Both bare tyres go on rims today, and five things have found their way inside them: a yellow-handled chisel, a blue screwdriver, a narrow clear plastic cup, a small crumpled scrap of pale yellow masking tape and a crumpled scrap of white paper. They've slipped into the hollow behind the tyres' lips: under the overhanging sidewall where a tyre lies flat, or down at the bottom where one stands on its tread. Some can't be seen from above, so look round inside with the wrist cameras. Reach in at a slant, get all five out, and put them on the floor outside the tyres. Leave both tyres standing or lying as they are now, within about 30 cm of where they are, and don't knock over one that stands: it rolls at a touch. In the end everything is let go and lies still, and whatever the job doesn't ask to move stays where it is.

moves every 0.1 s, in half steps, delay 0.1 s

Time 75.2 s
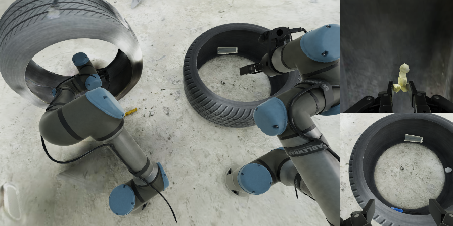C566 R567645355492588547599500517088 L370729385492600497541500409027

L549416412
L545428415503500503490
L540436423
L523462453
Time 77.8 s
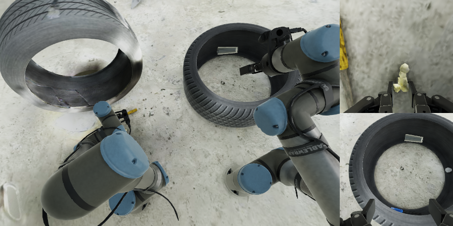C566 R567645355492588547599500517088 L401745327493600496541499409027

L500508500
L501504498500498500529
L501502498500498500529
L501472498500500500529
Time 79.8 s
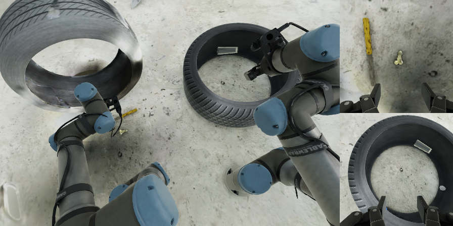C566 R567645355492588547575474560047 L402709327493600497541500409070

R500498500510406450487
R500498500506440468500
R500498500503474488500
hold
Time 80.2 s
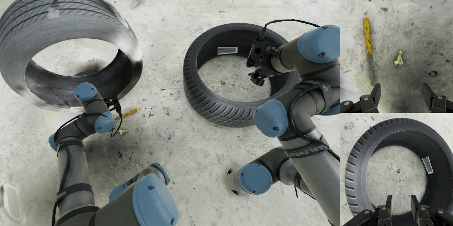C566 R567644355492588547538459583034 L402709327493600497541500409070

hold
hold
hold
R495514511496498498500
R485550533488494497500
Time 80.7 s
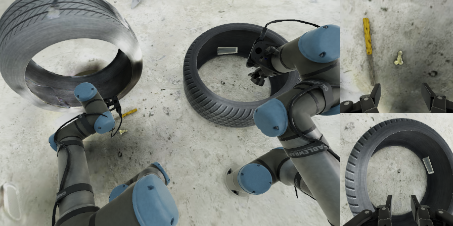C566 R567645355492588547538459583034 L402709327493600497541500409070

R474606563475488498500
R472662586465482501500
R479706593459480505500
R494730584459480511500
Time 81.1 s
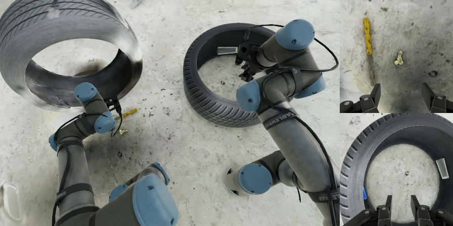C566 R562670369488595529529476593034 L402709327493600497541500409070

R509736564459482516500
R518718542464484520500
R520678521473488519500
R515616506483492515500
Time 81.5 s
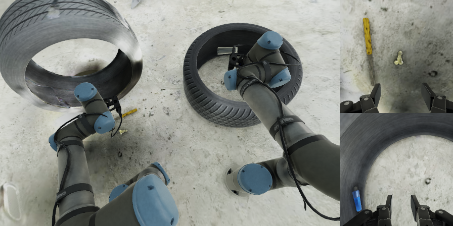C566 R565709378475597505520500598034 L402709327493600497541500409070

R509552499493496506500
R503514499
hold
hold
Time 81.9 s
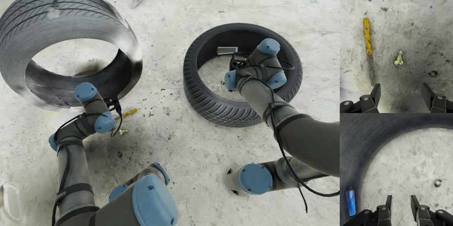C566 R566716379473596502518504598034 L402709327493600497541500409070

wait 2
R504518480493496501500
R516554433475488507500
R530590374455476516500
R534600337443472524500
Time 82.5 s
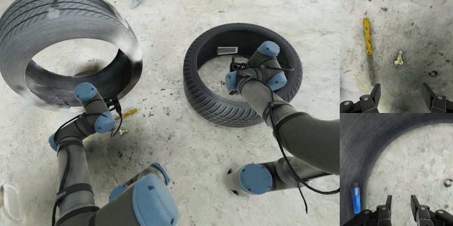C566 R568724368469594487511517598034 L402709327493600497541500409070

R523580341447474528500
R512548384462484524500
R505518446482494512500
R502504486495500502500
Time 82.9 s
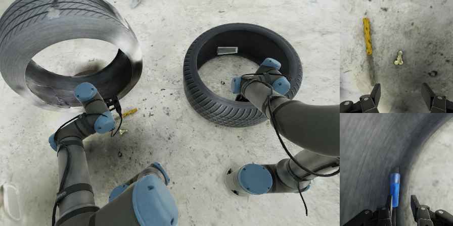C566 R571735346460582460495542591034 L402709327493600497541500409070

hold
hold
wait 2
R497506492502500496500
R494512487501500492500
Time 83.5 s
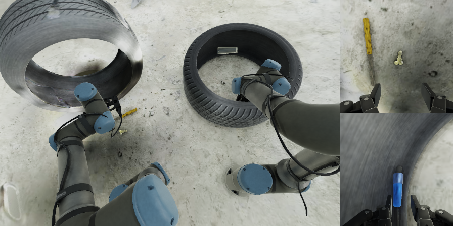C566 R571735345461583460496542591034 L402709327493600497541500409070

R490518481500498489500
R492518484500498489500
R493516486500500494500
R496514490
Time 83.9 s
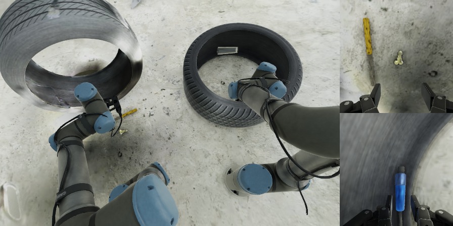C566 R570738342466585460498542591034 L402709327493600497541500409070

R498510495
R498508495
R499506497
R497506497
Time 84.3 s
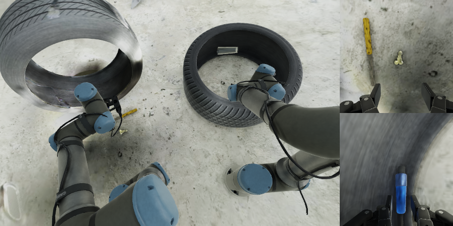C566 R569740341466585460499542591034 L402709327493600497541500409070

R498504499500500500466
R498504499500500500466
R500502500500500500466
R500500500500500500482
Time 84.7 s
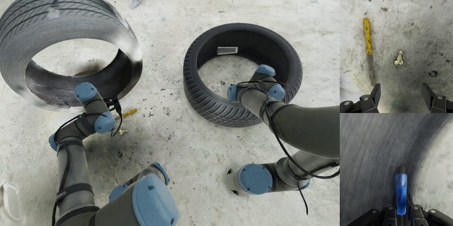C566 R569740341466585460499542591015 L402709327493600497541500409070

R500500500500500500485
R500500500500500500485
R503480520500496500485
R508460540501492498490
R512432565503488497490
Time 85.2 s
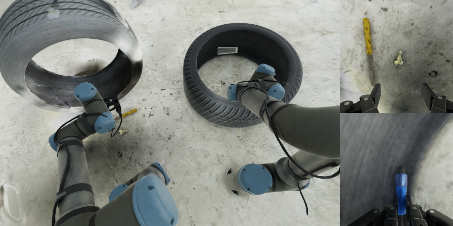C566 R570737345467585460497542591015 L402709327493600497541500409070

R514422572505486498490
R516406573508484497490
R519400564508484497490
R526388543508484497490
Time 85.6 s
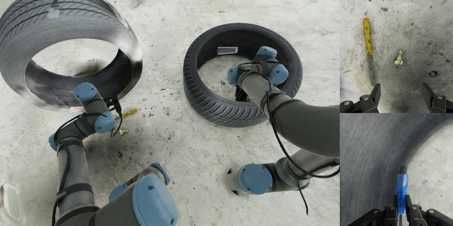C566 R573719358473588460488538592014 L402709327493600497541500409070

R527382528510484497490
R533378509512484498490
R535380499512486498490
R542384481512488498490
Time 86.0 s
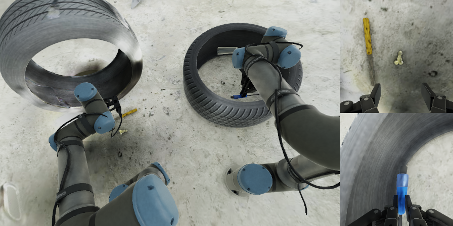C566 R578700360477590463481533592014 L402709327493600497541500409070

R546388471511490500490
R557400454510492502490
R564410444509494504490
R567422430509496506490
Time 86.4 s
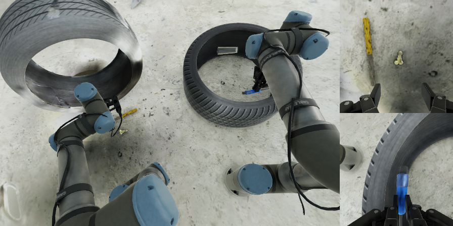C566 R588682353479592467475527593014 L402709327493600497541500409070

R565424425509498506490
R565428420509498506490
R564428418509498506490
R559428418510498508490
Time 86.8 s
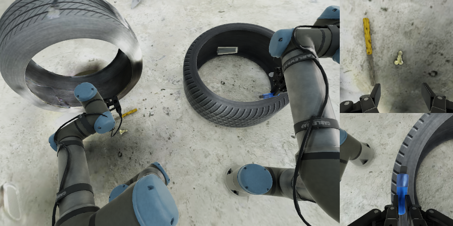C566 R600669339476593472473521594014 L402709327493600497541500409070

R557428417510500508490
R550436425509500506490
R547444433507500503490
R527466461
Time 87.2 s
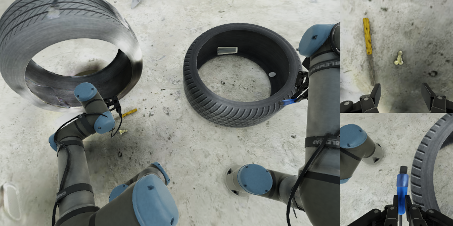C566 R609657325472593477472515595014 L402709327493600497541500409070

R511484483
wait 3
R504506502
R511530505501502503490
R524568510503504503490
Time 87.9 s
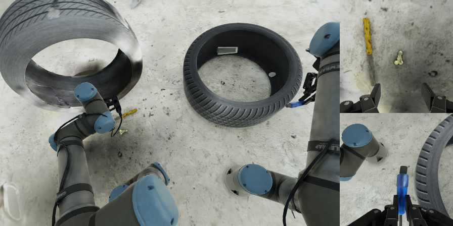C566 R611656323472593478472514595014 L402709327493600497541500409070

R532606511505508504490
R541636506505510504490
R543660494505514504490
R545676479505514504490
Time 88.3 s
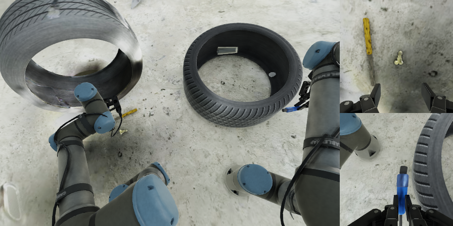C566 R618679324468593483478510597014 L402709327493600497541500409070

R539684462507516505490
R530686443507514505490
R519680428507516505490
R505666418507514503490
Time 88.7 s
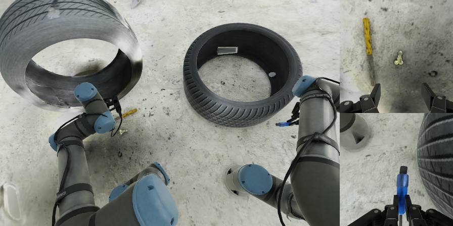C566 R624712315465593490487506599014 L402709327493600497541500409070

R493648415507514503490
R484626416507512503490
R481600425506510502490
R481572440504508502490
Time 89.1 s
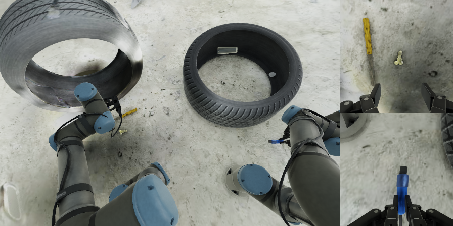C566 R622736301463593498495501600014 L402709327493600497541500409070

R485544464
R492520484
R498506495
hold
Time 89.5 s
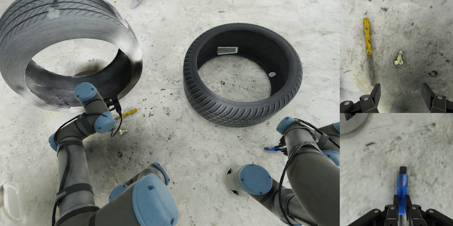C566 R621741296463593499497500600013 L402709327493600497541500409070

hold
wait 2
R498506499
R498510499
R498512499
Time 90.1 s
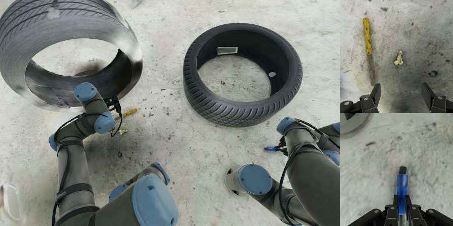C566 R620742296463593499497500600013 L402709327493600497541500409070

R500508500
R500502500502500501536
R500498496500500500538
R505472498500500500540
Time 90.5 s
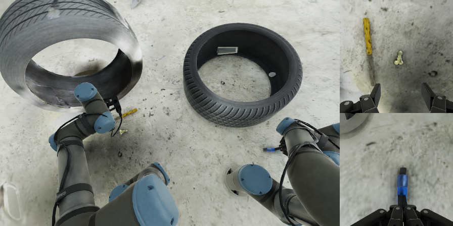C566 R620743296462593499497500600014 L402709327493600497541500409070

R510440497500500500530
R507406514500498494517
R497390523501494487500
R483378536499492480530
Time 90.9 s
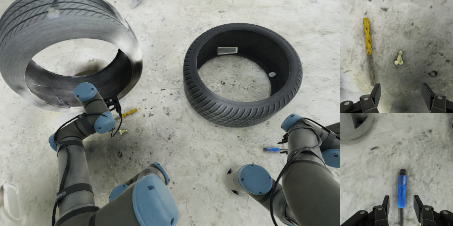C566 R621729297465594498496500600044 L402709327493600497541500409070

R476380542501492477530
R468384547500492474530
R466384547501492472517
R462386547502490473500
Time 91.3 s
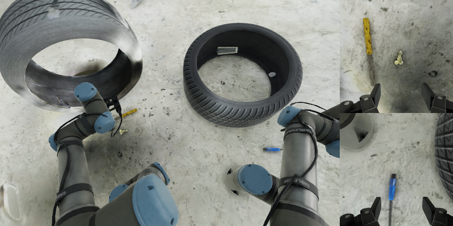C566 R616707305480598496491502600074 L402709327493600497541500409070

R459386548503490471500
R455394557503490471500
R452400565502490468500
R449412577501488466500
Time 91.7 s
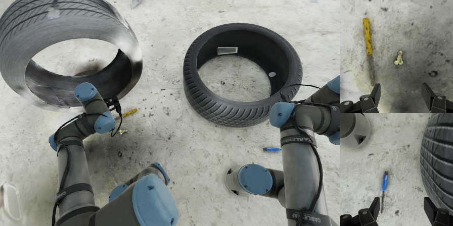C566 R608688315499600497485503599074 L402709327493600497541500409070

R449420583501488466500
R452432580500490468500
R458440571499492470500
R475464541499496480500
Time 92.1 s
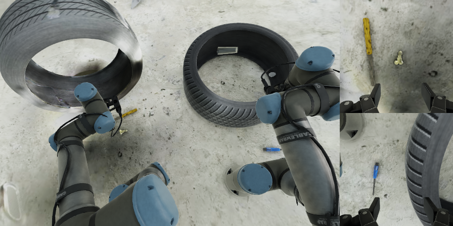C566 R599675329520598498479506598074 L402709327493600497541500409070

R490486520499498491500
R500500500
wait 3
R501500509
R502504531503500499500
R505512567506498496500
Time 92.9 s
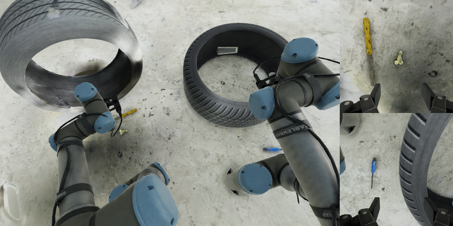C566 R598673333524597498478507597074 L402709327493600497541500409070

R511522601507498494500
R518534630507498492500
R528548654508498490500
R540566667511498489500
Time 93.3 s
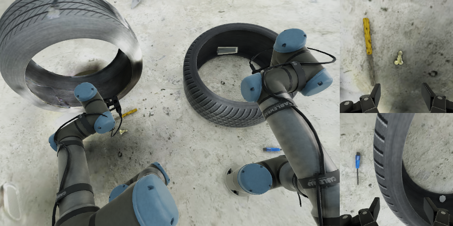C566 R601679355528596503477504597074 L402709327493600497541500409070

R552582674512498487500
R566598673510498487500
R578610665509498484500
R587624652509500484500
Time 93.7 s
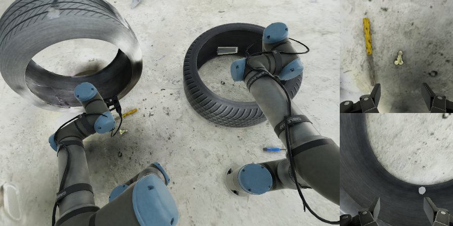C566 R612695386536593510476499597074 L402709327493600497541500409070

R593630633509500484500
R593634611506500485500
R590628586504500484500
R583620566503502486500
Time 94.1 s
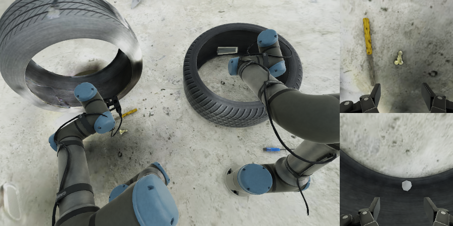C566 R630722409546588514476497597074 L402709327493600497541500409070

R572600546505502489500
R556578531503502493500
R534548516
R517522507
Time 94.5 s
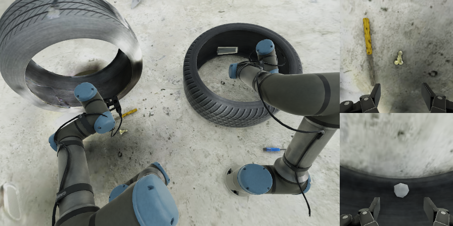C566 R639735415550585515477496597074 L402709327493600497541500409070

R504506502
hold
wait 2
R506506502499498497500
R511510505499496497500
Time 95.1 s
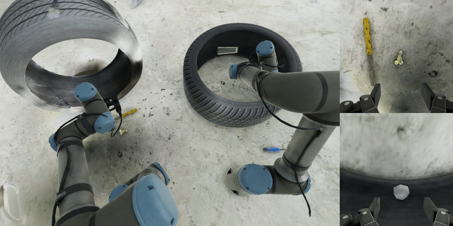C566 R640735415550585515477497597074 L402709327493600497541500409070

R515514506500494496500
R516514504499494497500
R516516504499494497500
R516516502497494497500
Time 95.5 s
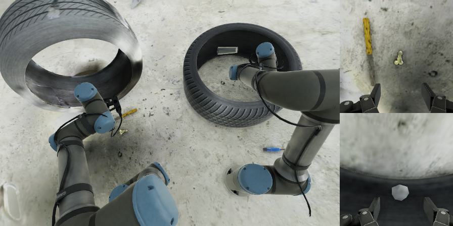C566 R642738416551584516473498596074 L402709327493600497541500409070

R511516505
R507516503
R504514502
R504510502
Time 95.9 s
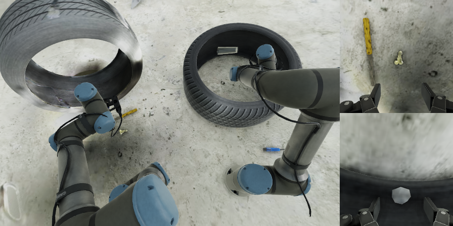C566 R644741416552584517471499596074 L402709327493600497541500409070

R503506499500500500460
R503504499500500500460
R501502498500500500460
R501504498500500500460
